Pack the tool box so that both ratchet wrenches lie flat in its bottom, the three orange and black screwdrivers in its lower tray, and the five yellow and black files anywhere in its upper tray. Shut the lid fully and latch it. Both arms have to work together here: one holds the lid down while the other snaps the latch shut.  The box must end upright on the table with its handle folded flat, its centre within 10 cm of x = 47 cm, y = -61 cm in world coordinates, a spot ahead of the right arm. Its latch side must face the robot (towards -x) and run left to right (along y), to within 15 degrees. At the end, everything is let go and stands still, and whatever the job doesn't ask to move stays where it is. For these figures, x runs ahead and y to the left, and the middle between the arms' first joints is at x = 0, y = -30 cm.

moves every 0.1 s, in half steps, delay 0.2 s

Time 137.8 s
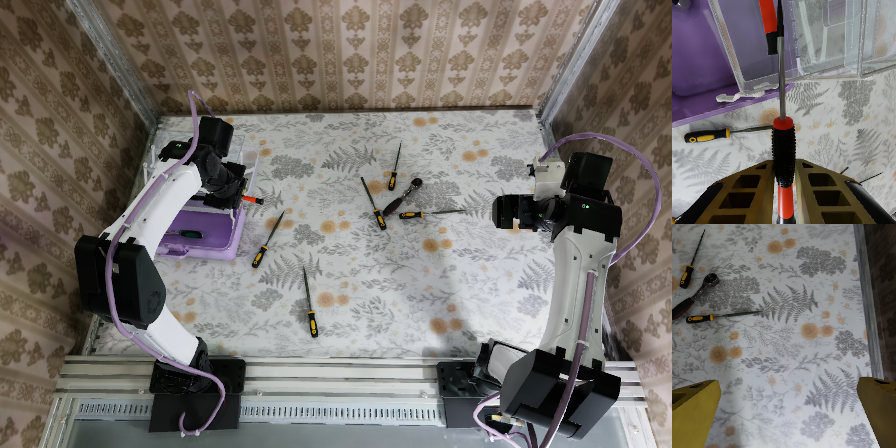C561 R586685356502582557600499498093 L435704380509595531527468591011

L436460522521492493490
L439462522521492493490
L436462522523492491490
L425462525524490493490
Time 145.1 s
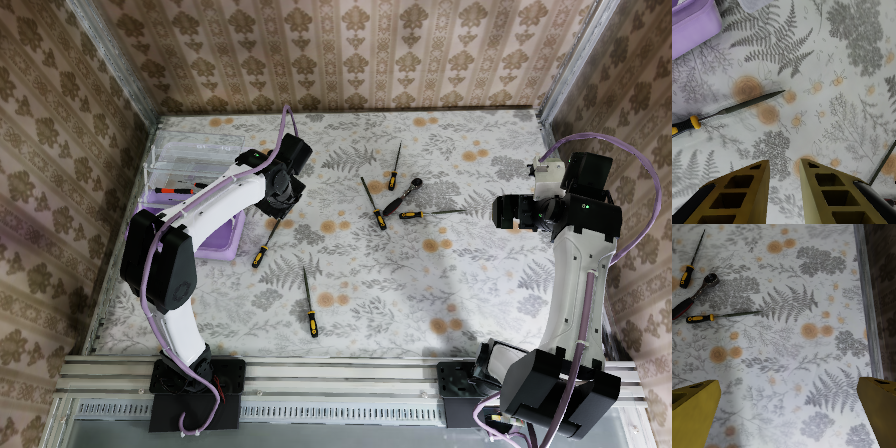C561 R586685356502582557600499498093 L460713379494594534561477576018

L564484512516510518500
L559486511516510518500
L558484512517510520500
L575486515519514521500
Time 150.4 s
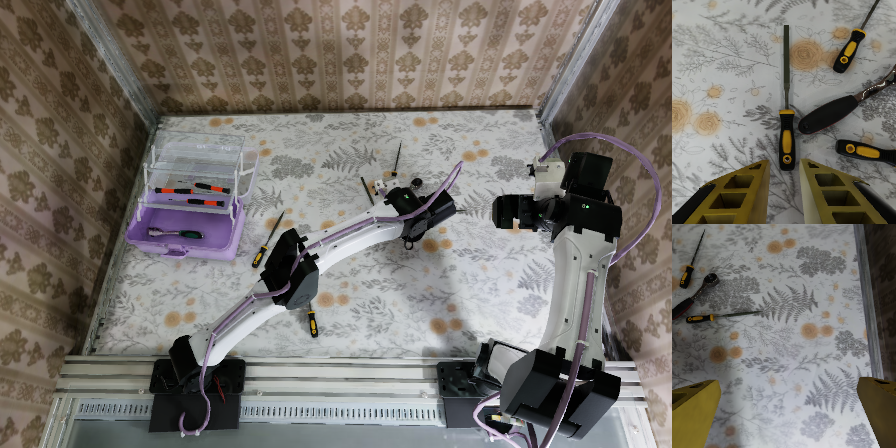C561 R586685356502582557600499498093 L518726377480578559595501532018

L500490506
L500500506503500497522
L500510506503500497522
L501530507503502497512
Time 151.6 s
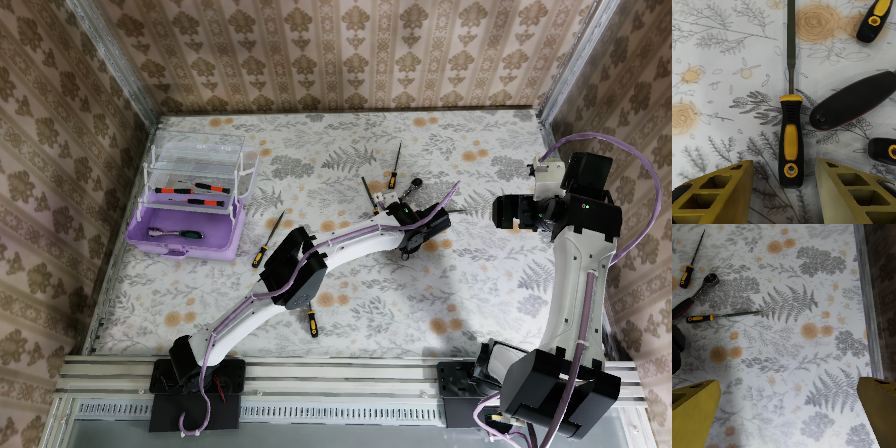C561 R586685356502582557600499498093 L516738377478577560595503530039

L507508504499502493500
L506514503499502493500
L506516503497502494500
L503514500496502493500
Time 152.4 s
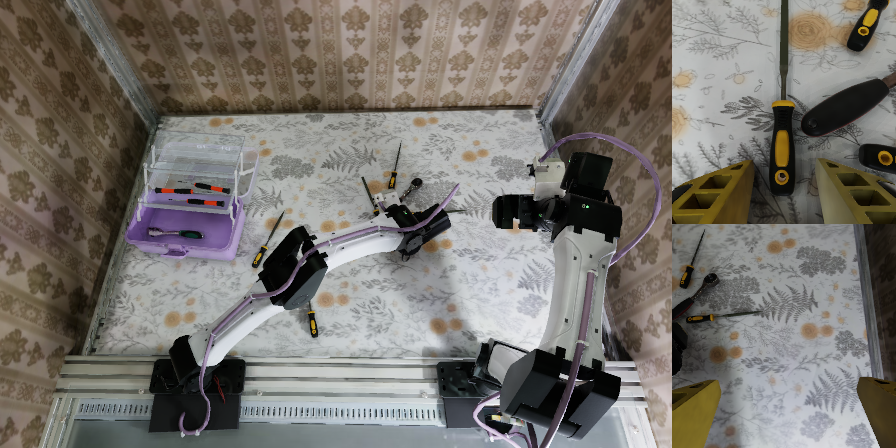C561 R586685356502582557600499498093 L517738378480575563595500530039

L501514499493502496500
L501514499493502496500
L501514499493502496500
L500514497493502496461
L500514497493502496461
L496514496492500500482
L494514494490500499485
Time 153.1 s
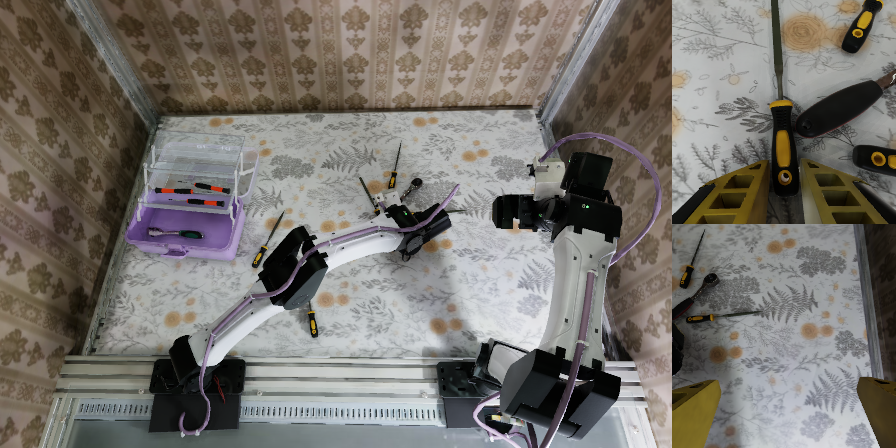C561 R586685356502582557600499498093 L518738378481574564595498530017

L494514494490500499485
L494514494490500499485
L496514493490500499490
L496514493490500499490
L497512492490500499490
L497512492490500499490
L497514492490500499490
L496514493490500499490
L497512492490500499490
L497512492490500499490
L497512492490502499490
L497512492490500499490
L497512492490500499490
L497512492492500500490
L497512492492500500490
L497512492490500499490
L497512494490500499490
L496514493490500499490
L497512492490500499490
L497514492490502499490
L497512492490502499490
L497512492490500499490
L497496497490500499490
L497478500491500497490
L482452504491494497490
L465430510494488494490
L434404522500474492490
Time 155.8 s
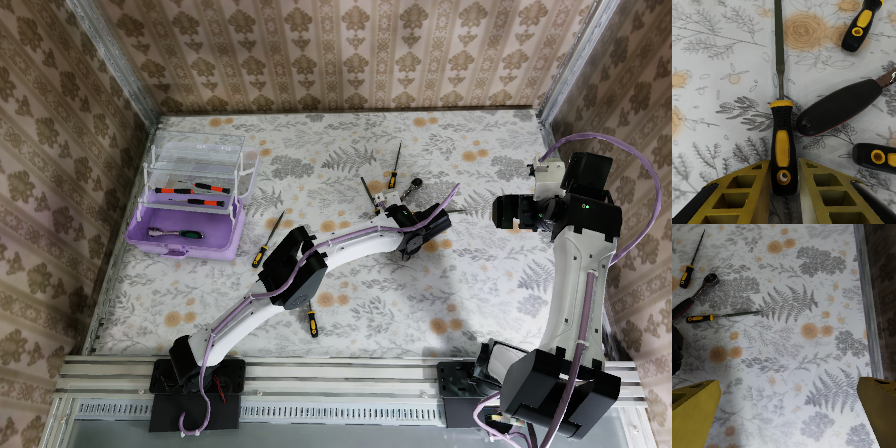C561 R586685356502582557600499498093 L518738378481575563596499529016

L408380533504464487490
L390358540508454483490
L417382530510464484490
L412390526511464486490
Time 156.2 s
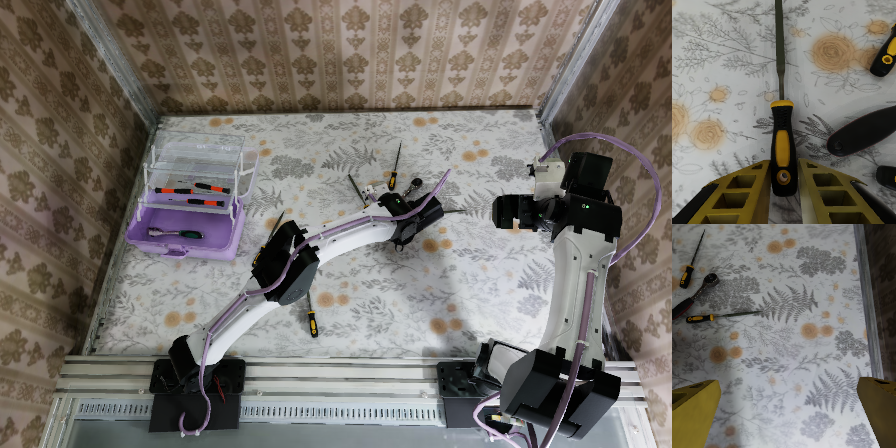C561 R586685356502582557600499498093 L510731380475577559592500538016

L405398522511462489490
L387390523511456489490
L377372530518452484490
L403390525517462486490
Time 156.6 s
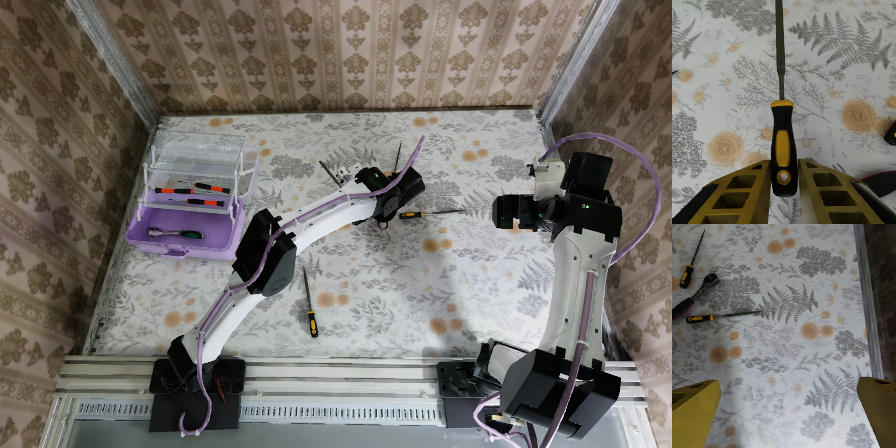C561 R586685356502582557600499498093 L498719385470577556584495553016

L401388523518462487490
L397396522520460489490
L381394526523454489490
L376396532524454490490
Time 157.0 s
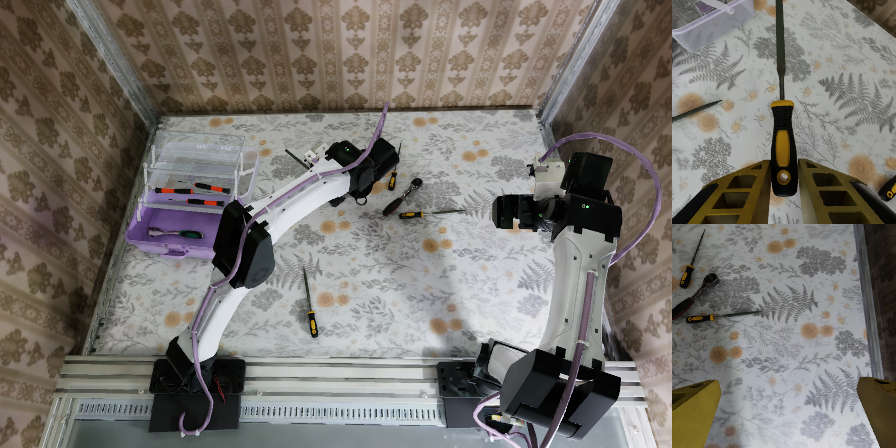C561 R586685356502582557600499498093 L484708389464577553572487568016

L376404532523458491490
L386418528520462494490
L394434525517466497490
L394444522516466498490
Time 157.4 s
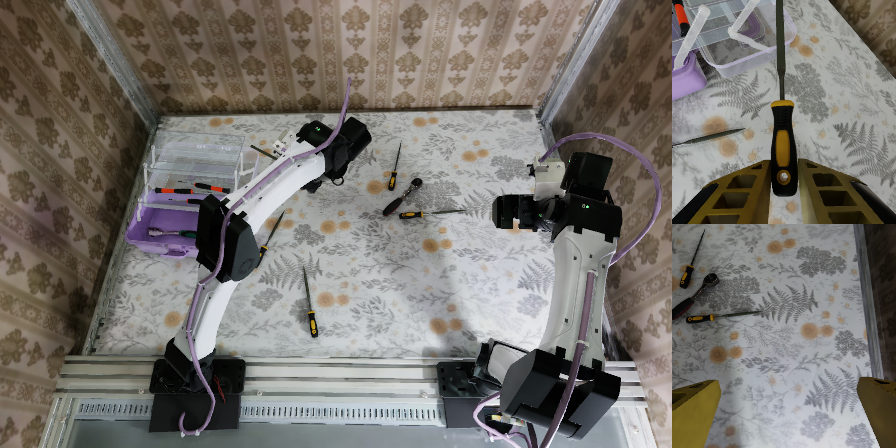C561 R586685356502582557600499498093 L468701394457576548556481580015

L391448522514466500490
L415448515514474500490
L415448512516476501490
L412448515517474500490
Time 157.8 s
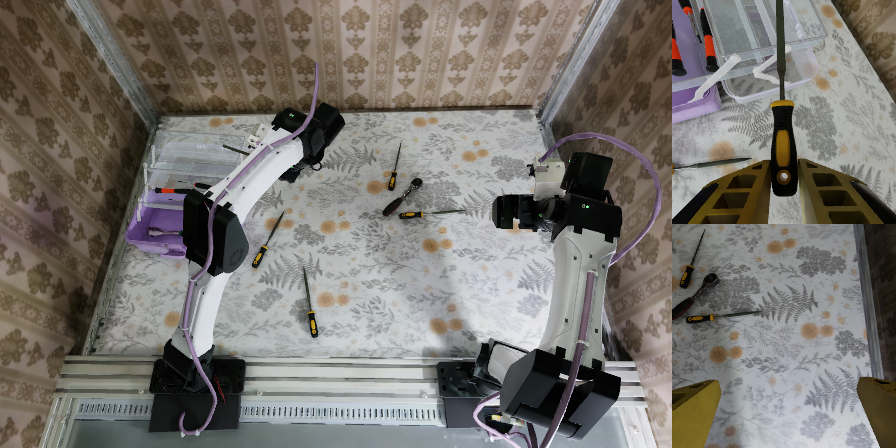C561 R586685356502582557600499498093 L454700399451576542543479588015

L400448519517470500490
L414450516517474500490
L412452518520474500490
L415454517521474501490
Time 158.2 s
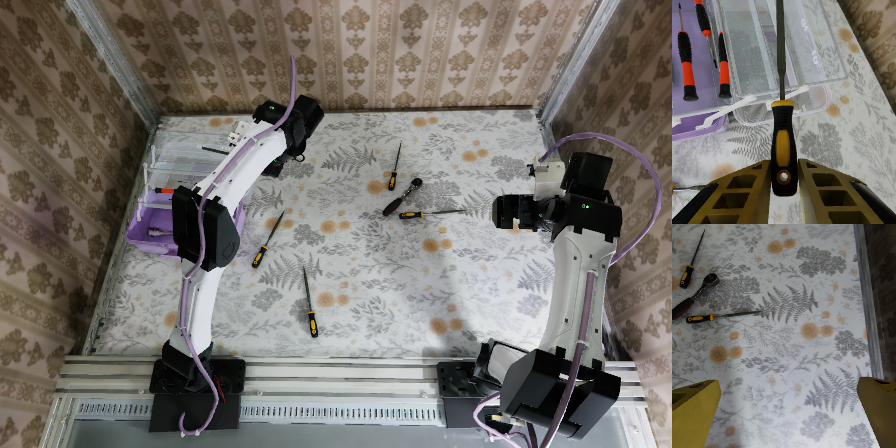C561 R586685356502582557600499498093 L443699402447576537533478592015

L408454522523472500490
L412468526524472498490
L420478527524474501490
L439484522521480501490
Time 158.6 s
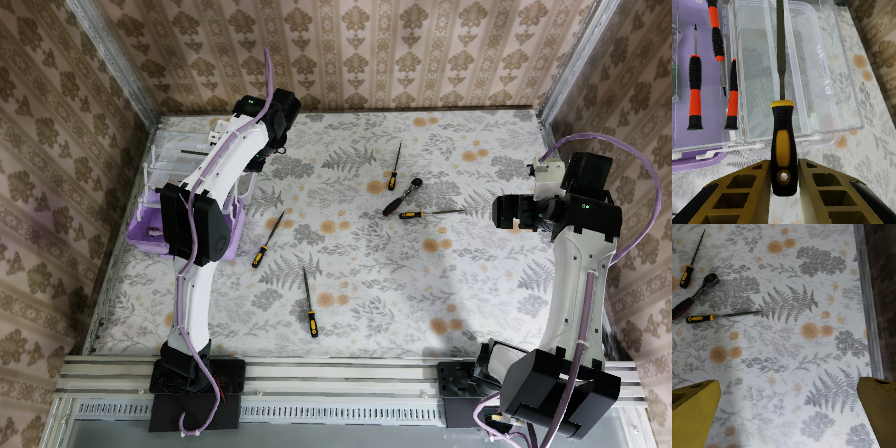C561 R586685356502582557600499498093 L432700404444576532522477595015

L463486517521486501490
L476490516520490503490
L480490514520492503490
L482482516520492503490
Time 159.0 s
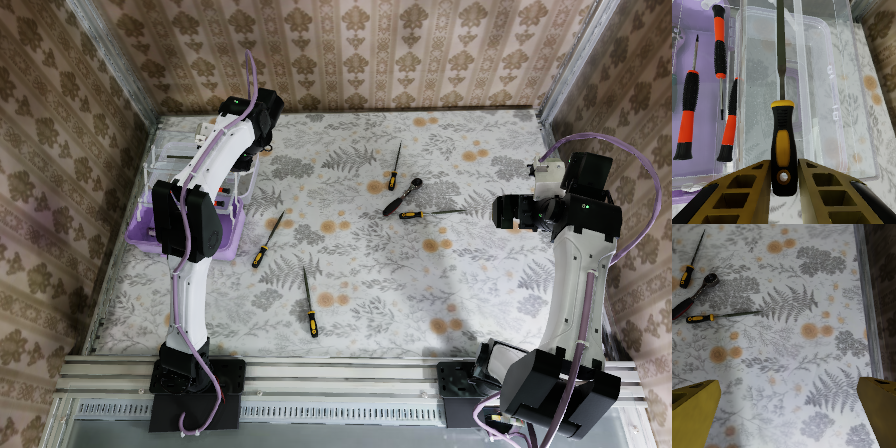C561 R586685356502582557600499498093 L424704406442576529515475596015

L482478516520492503490
L483478514518492501490
L485484513517494500490
L486490511516494498490
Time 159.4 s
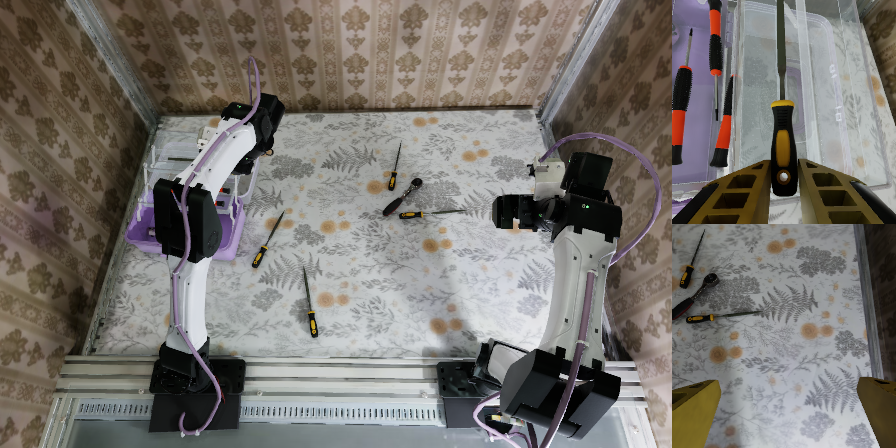C561 R586685356502582557600499498093 L424706407441575530515474595015

L487496510514494497490
L489496509511494497490
L489496509510494499490
L489496509508494497490
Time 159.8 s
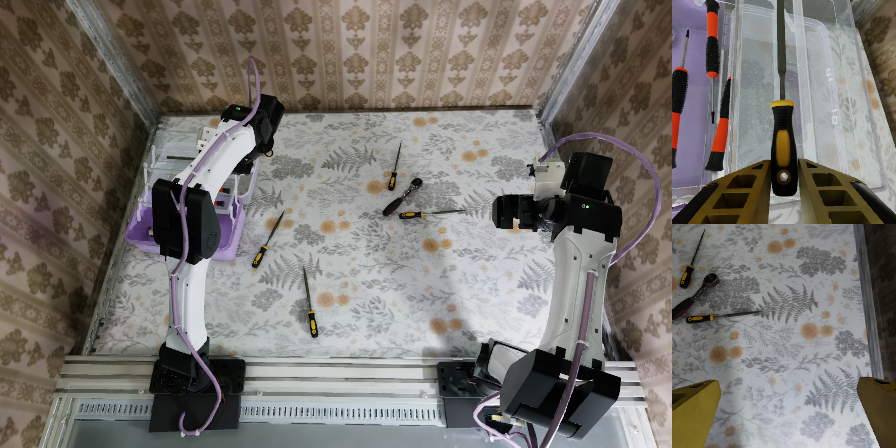C561 R586685356502582557600499498093 L424706407440573532515471595015

L489496506508494497490
L489496506508494497490
L489496506508494497490
L489498506507494499490
L489496506508494497490
L489496506508494497514
L489496506507494499507
L489496506507494499505
L489500500503494497500
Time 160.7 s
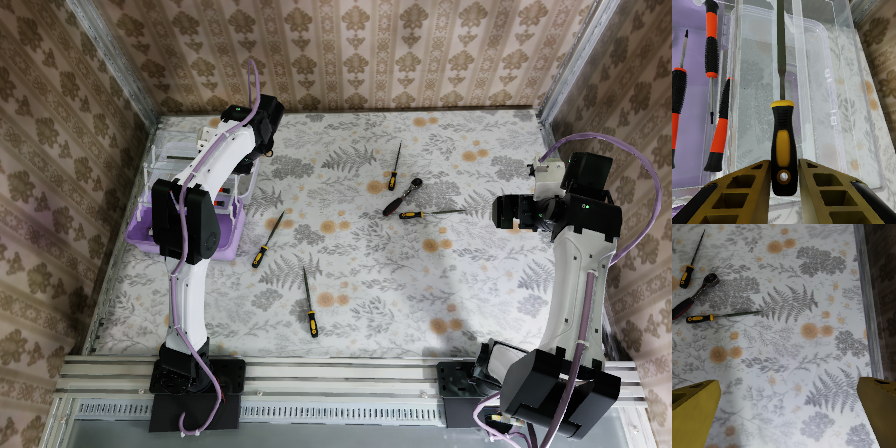C561 R586685356502582557600499498093 L424706408440573533515470594020

L489500500504494499500
L489500500504494499500
L489500500504494499500
L489500500504494499500
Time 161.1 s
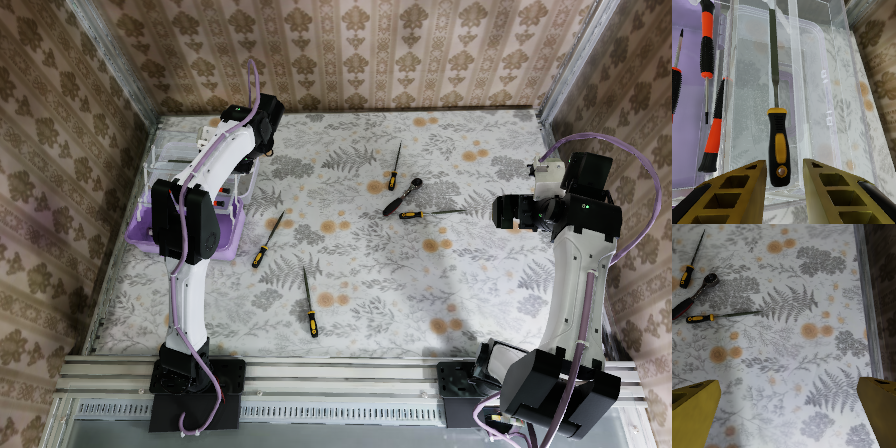C561 R586685356502582557600499498093 L424706408440572534515469594022

L489500500504494499500
L489490500503494497500
L490478499503496497500
L493450493
L499422490
L508406477500506497500
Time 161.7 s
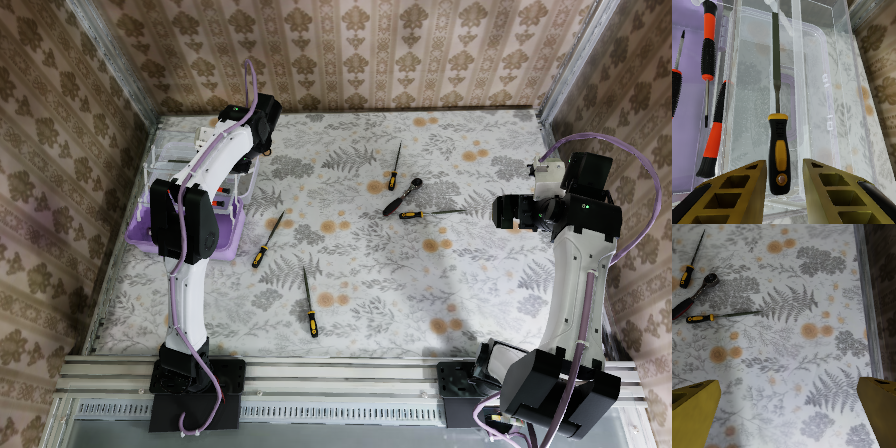C561 R586685356502582557600499498093 L422706408439573533512468594022

L514406463496510496500
L528440435486522494500
L541454419484530490500
L541460430489530492500
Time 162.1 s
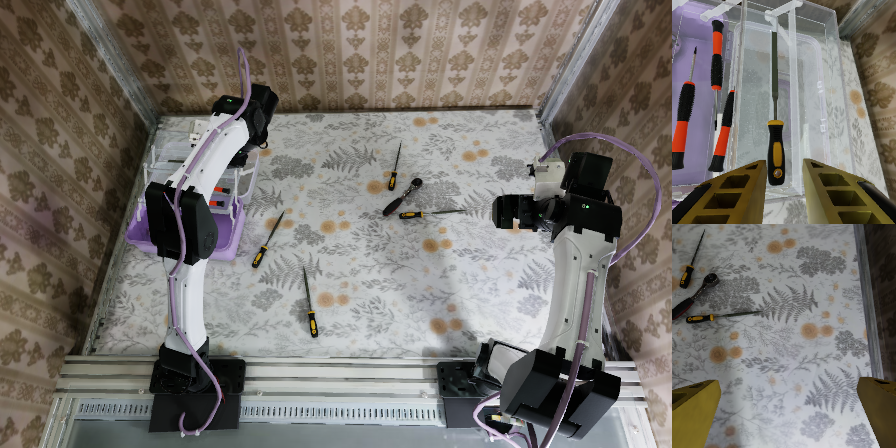C561 R586685356502582557600499498093 L422699406441574532512469594022

L552474439491534489500
L556492446491536489500
L555502445490536487500
L562498446491538486500
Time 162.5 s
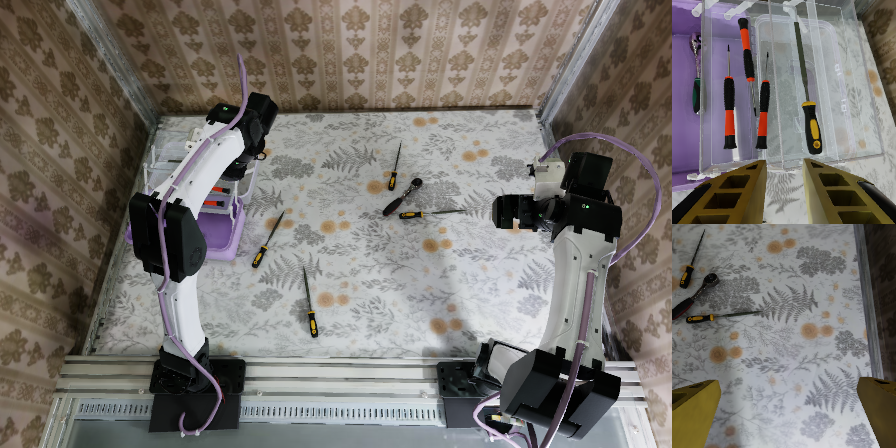C561 R586685356502582557600499498093 L425697394447579531521477595022

L565494446493540484500
L559492449494536486500
L562496446493538484500
L562498443493540484500
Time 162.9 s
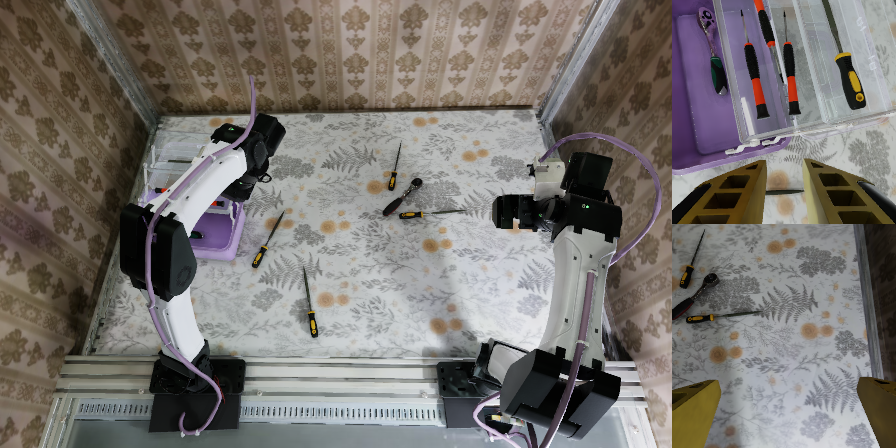C561 R586685356502582557600499498093 L432702384455584531534485593022

L559498446491538486500
L560498444491538486500
L562500443490540485500
L558502444491538486500
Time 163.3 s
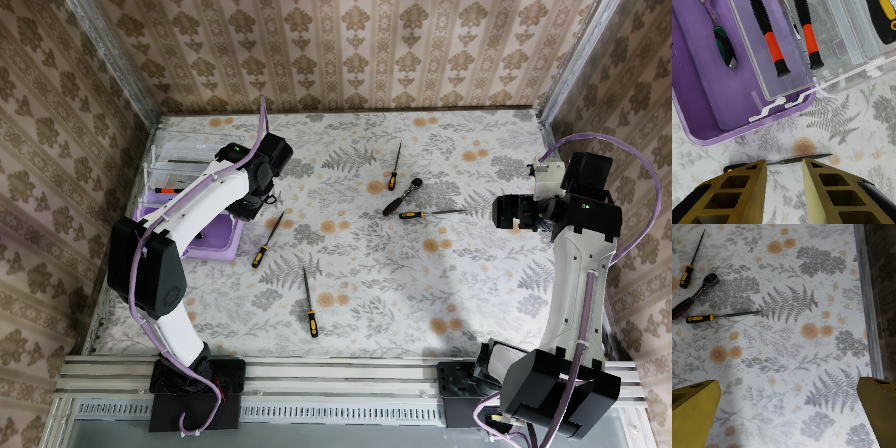C561 R586685356502582557600499498093 L438706374464588530547490588022

L559502440490538485500
L563502439490540485500
L559502443491536486500
L560502439490538485500
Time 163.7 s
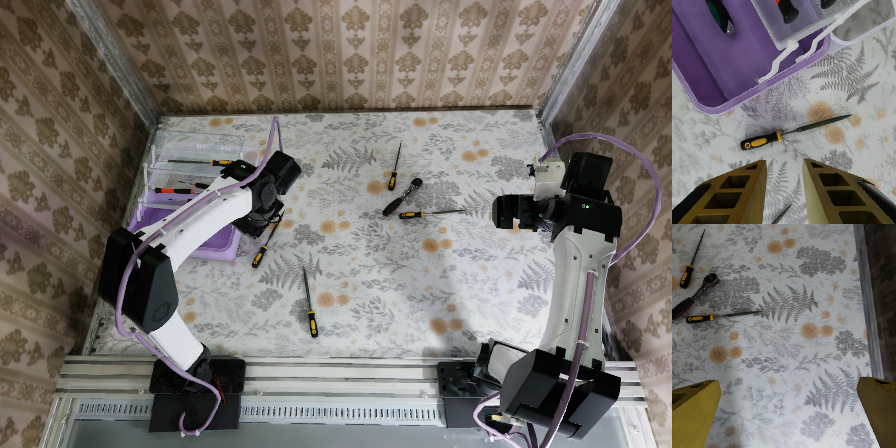C561 R586685356502582557600499498093 L444710364472592527559494580022

L560504436489538486500
L556502440489536486500
L559504437489538486500
L560506433487538485500
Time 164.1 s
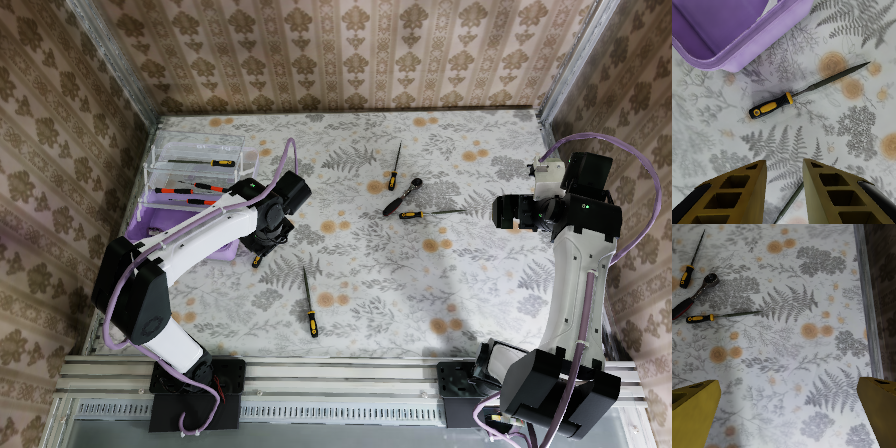C561 R586685356502582557600499498093 L451713353479595523571498570022

L558504436487538485500
L559506435487538485500
L560506433486538483500
L556506435487536485500
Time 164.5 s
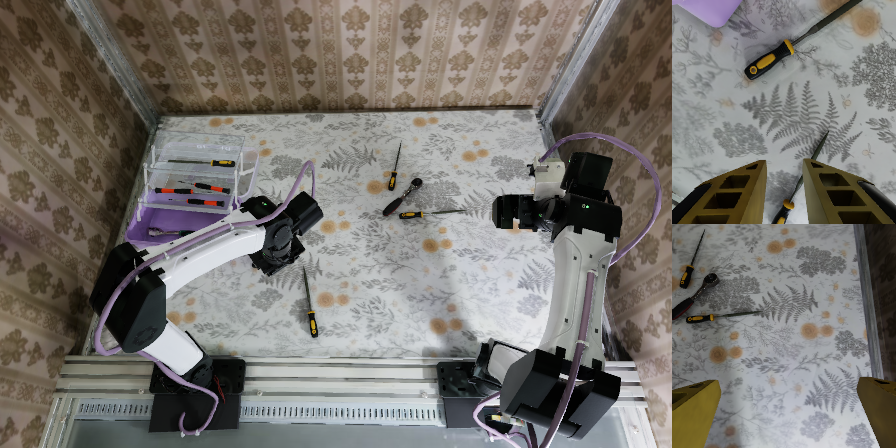C561 R586685356502582557600499498093 L457718343486597518581501559022

L559506432484538485500
L559506432484536485500
L558504433487536485500
L544500453490526487500
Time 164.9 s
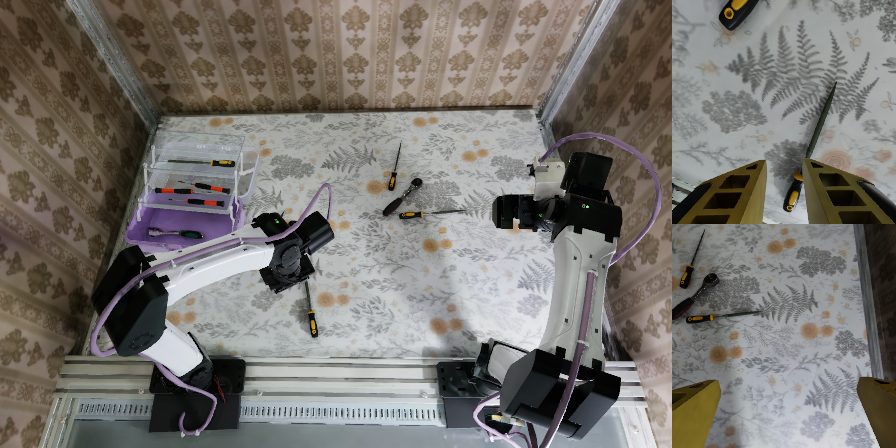C561 R586685356502582557600499498093 L463722333491599511589503546022

L538498459491524489500
L535498464491522489500
L537500460490524490500
L534500463490522490500
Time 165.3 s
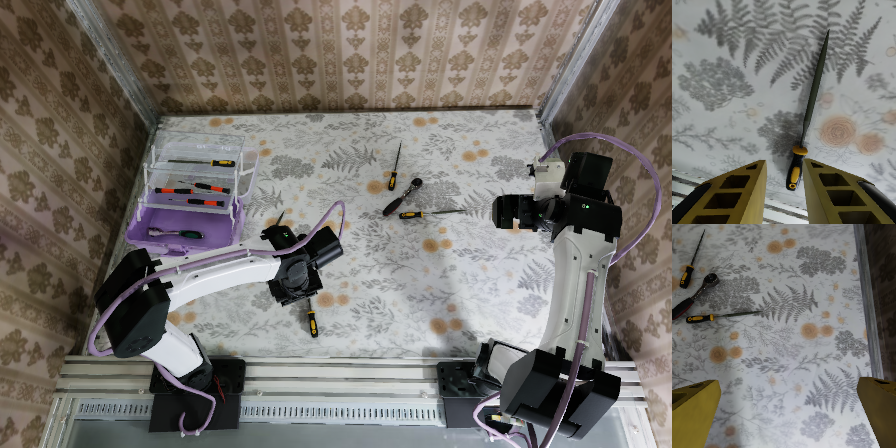C561 R586685356502582557600499498093 L468724327495600507593502536022

L531500469491520492500
L525502472493518493500
L524502473493516496500
L524502473493516496500
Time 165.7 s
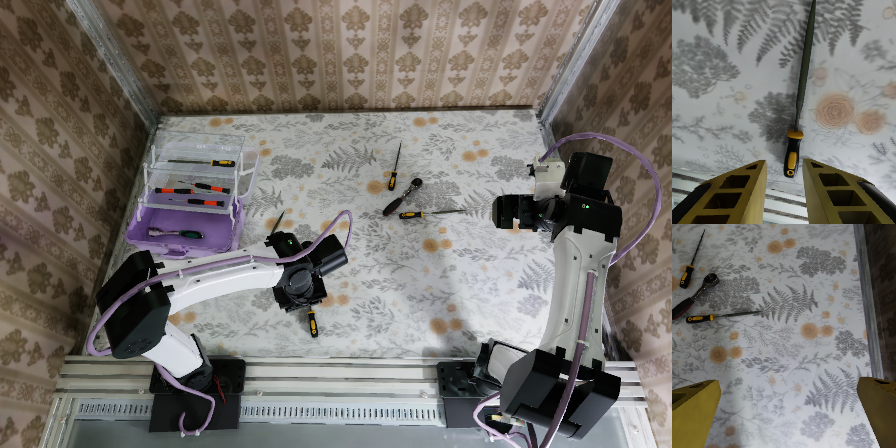C561 R586685356502582557600499498093 L471724323498600504595501530022

L524502473493516496500
L522502474493516496500
L521502479493514496500
L517500483494512497500
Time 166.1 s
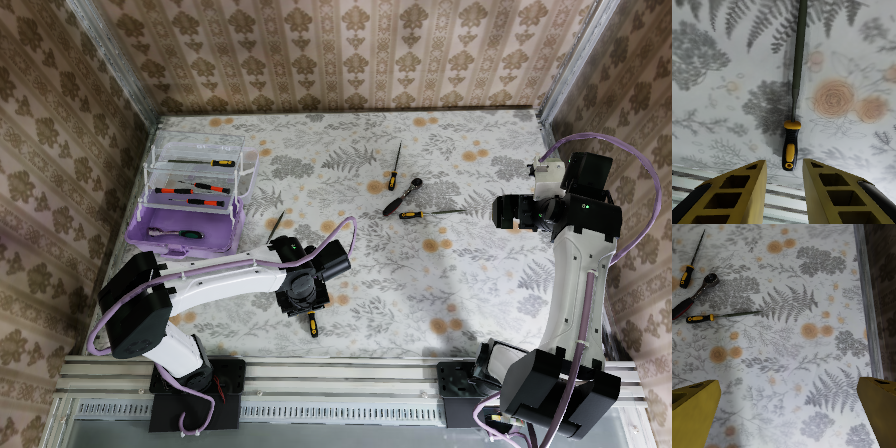C561 R586685356502582557600499498093 L472725320499600503596500527022

L514500486494512497500
L513498487496510496500
L513498487496510496500
L513498487497510497500
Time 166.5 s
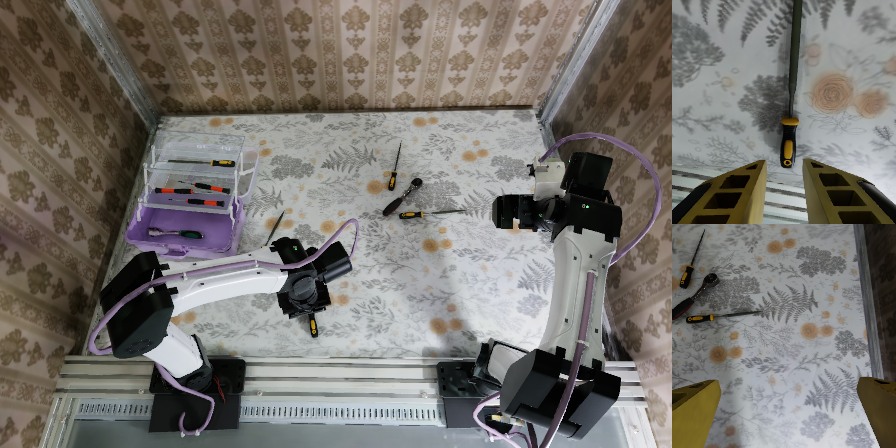C561 R586685356502582557600499498093 L473725320499600502597500525022

L514496489497510497500
L514496489497510497500
L514496489497510497500
L514496489497510497500
L514496489497510497500
L514496491497508497500
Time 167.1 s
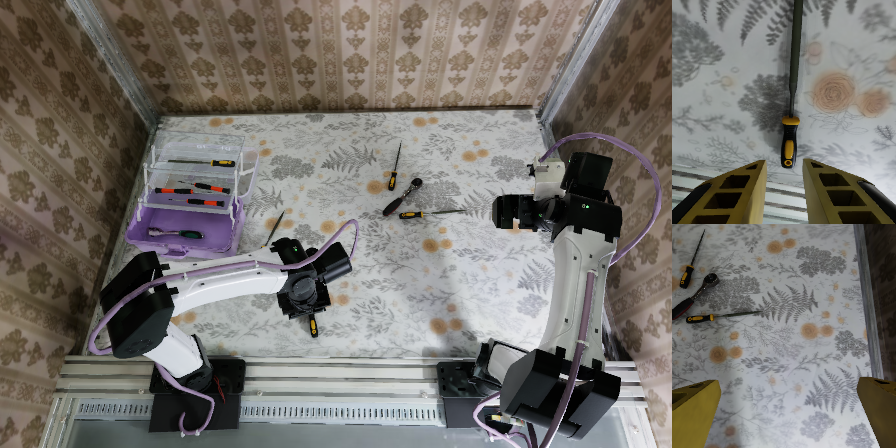C561 R586685356502582557600499498093 L473726319499600502597500525022

L510494496497506497500
L508494500
L509492503
L509492503
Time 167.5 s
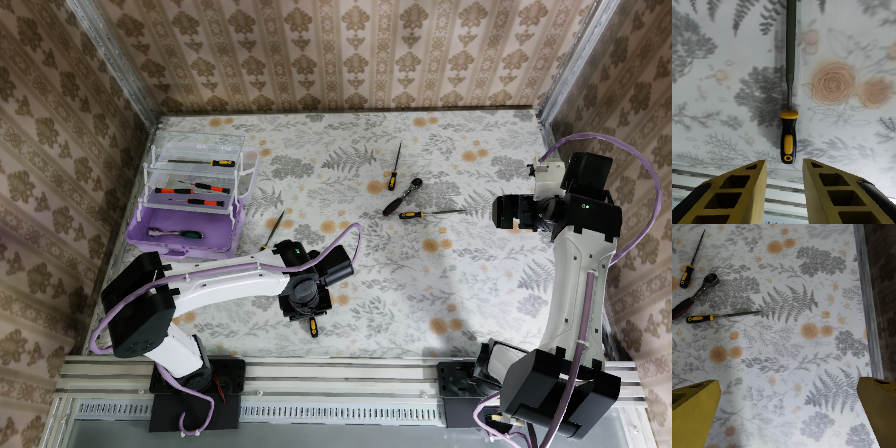C561 R586685356502582557600499498093 L473726318499600500598501522022

L509492503
L509492503
L509492503
L509492503
L507492504
L506494503
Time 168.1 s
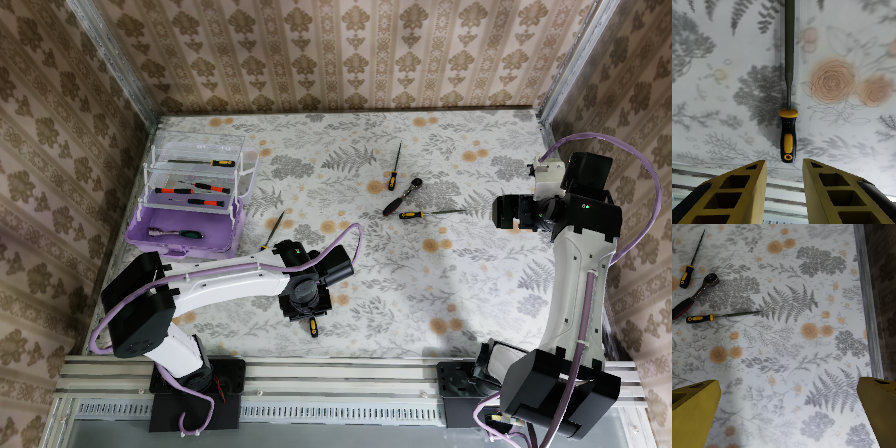C561 R586685356502582557600499498093 L474726318500600500598500521022

hold
hold
hold
L500508500500500500518
L500520497500500500518
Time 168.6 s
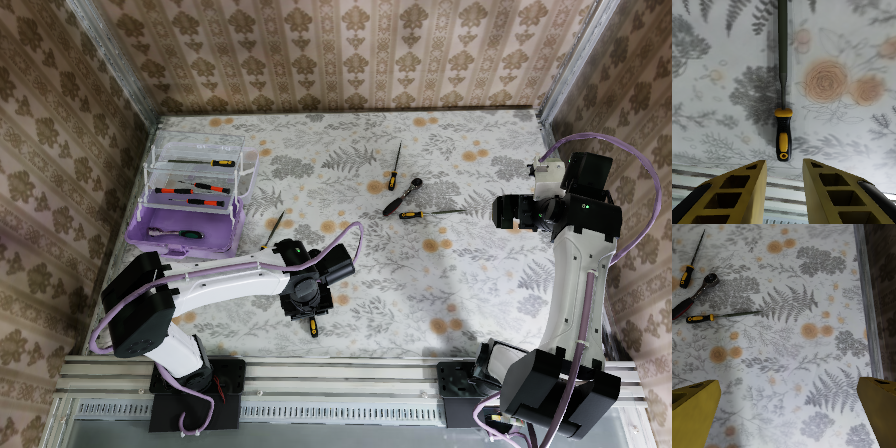C561 R586685356502582557600499498093 L474725318501600500598499521022

L501540496500500500510
L500554494
L494560492
L496554493
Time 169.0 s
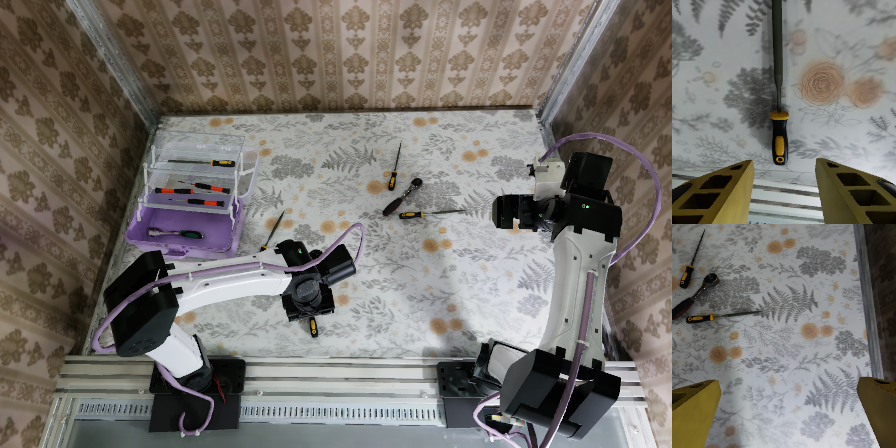C561 R586685356502582557600499498093 L475728318501600500598499520039

L500544497
L500538497
L497534497
L494532494
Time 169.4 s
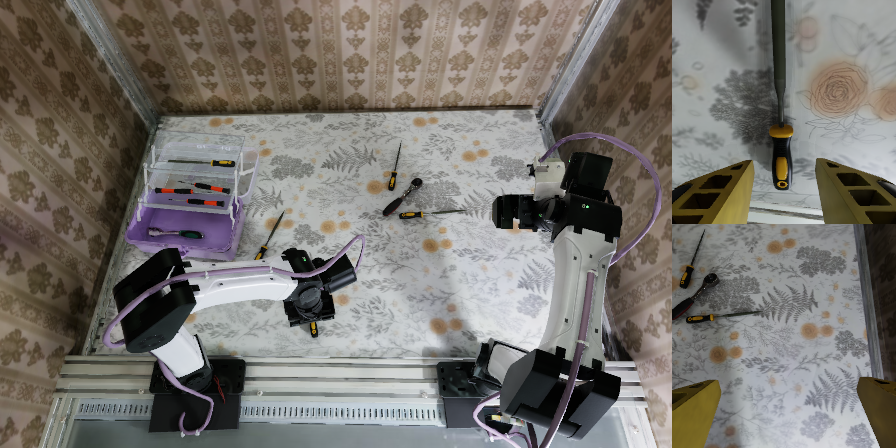C561 R586685356502582557600499498093 L475735318500600500598500520039

L494526494
L493526493
L491528494
L490526493
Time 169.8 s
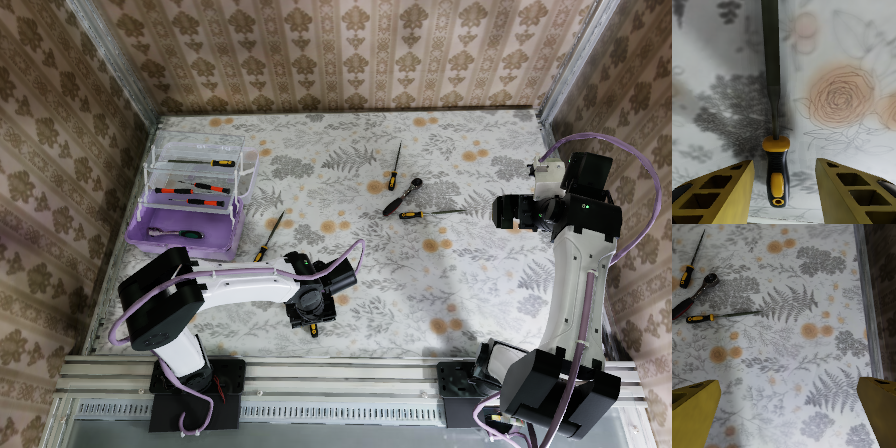C561 R586685356502582557600499498093 L476738318501600500598499520039

L489522494
L491516494
L491514494
L491514494
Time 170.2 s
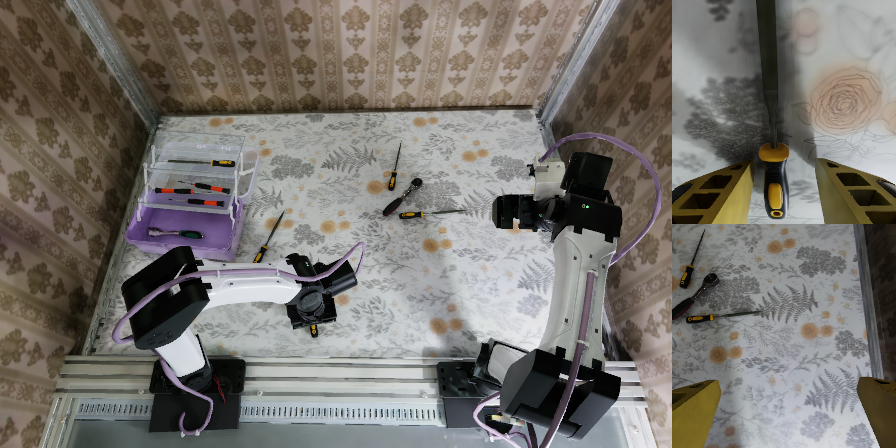C561 R586685356502582557600499498093 L476739318501600500598499520039

L491514494
L491514494
L491514494
L491514494
L491514494501498501461
L491514494500498503461
L489514494500498503482
L487514493500498503484
L487514493500498503484
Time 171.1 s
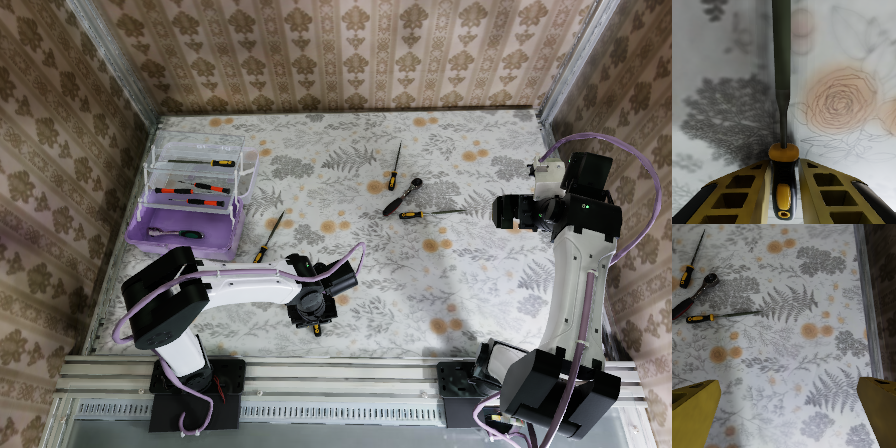C561 R586685356502582557600499498093 L476739318502600501598498520016

L487514493500498503484
L487514493
L486514494
L487514493
L487514493
L487514493
L487514493
L487514493
L487514493
L493496499
L500478503
L490454518500492500490
L482432533501486499490
L464414560504476493490
L445400581506468489490
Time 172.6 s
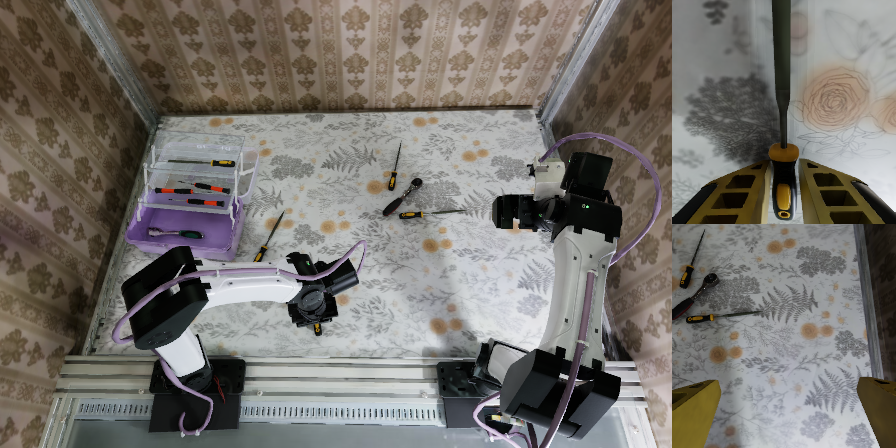C561 R586685356502582557600499498093 L477737319502600500598498520016

L437396595507464484490
L434400595507464484490
L434402592506466486490
L436404591507466487490
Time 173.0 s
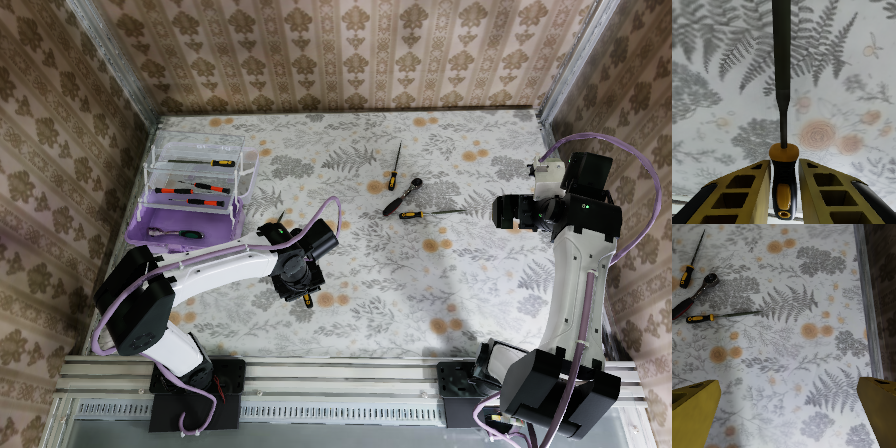C561 R586685356502582557600499498093 L470725332508600505592491538016

L437402589508466486490
L435402588510466484490
L435400588513466484490
L438402588513466484490
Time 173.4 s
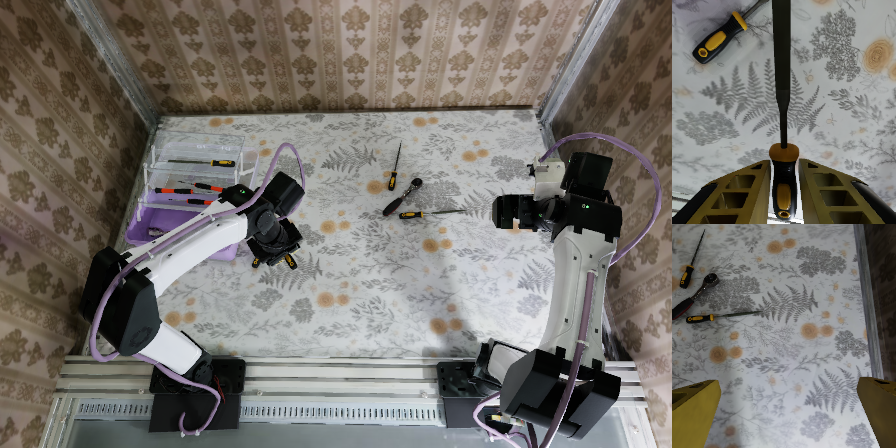C561 R586685356502582557600499498093 L461713349513598511581483556016

L444418580510470487490
L450438571507472490490
L452458563503476491490
L454470564503476491490
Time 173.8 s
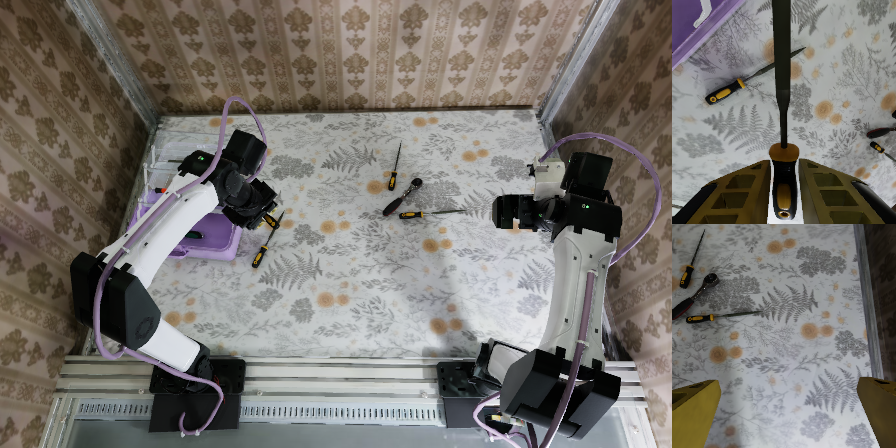C561 R586685356502582557600499498093 L451698365518596523567471568016

L452472571507474490490
L452476577510474490490
L452480579510472490490
L452482585513472490490
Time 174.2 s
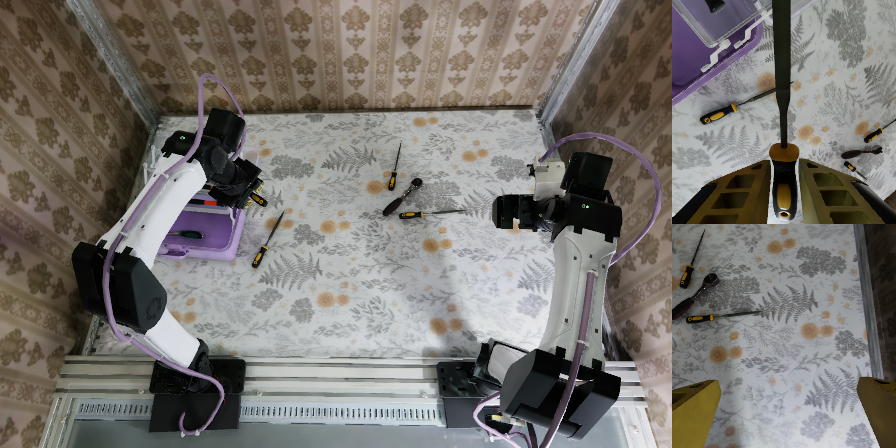C561 R586685356502582557600499498093 L444695375518595527558468575016

L452482591515470490490
L466482571515476490490
L467480577517476491490
L462478584518474490490
